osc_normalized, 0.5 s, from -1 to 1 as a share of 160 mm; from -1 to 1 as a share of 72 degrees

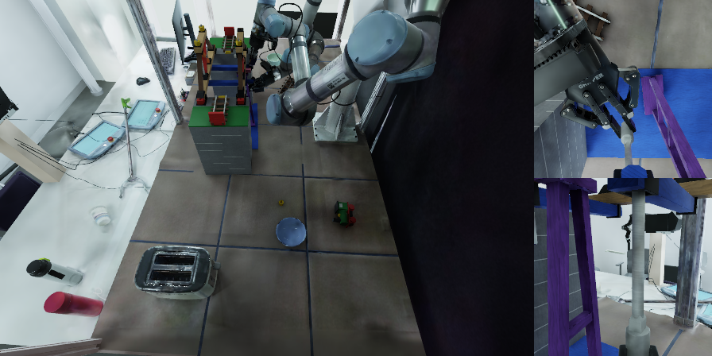R 549 -73 200, 82 54 -19, 55 -84 0, 20. L 519 -67 350, 28 1 -96, -7 100 -2, 20. Camera 384 1118 1019, 2 -57 -82, -100 -5 1

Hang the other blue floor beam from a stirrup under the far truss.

[0.000, 0.002, 0.096, 0.000, 0.000, 0.000, 1.00, 0.000, 0.000, 0.000, 0.000, 0.000, 0.000, 1.00]
